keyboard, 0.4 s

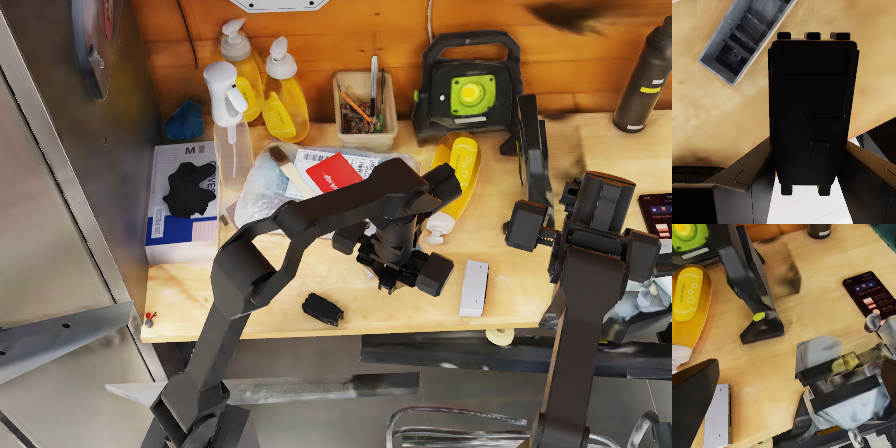R 331 905 599, 25 67 70, 94 0 -33, 86. L 82 1101 635, -1 100 -2, 87 0 -49, 26. Camera 1175, 0 83 56, 100 0 0

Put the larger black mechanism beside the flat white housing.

L> d55 f30 w13 q3 x8
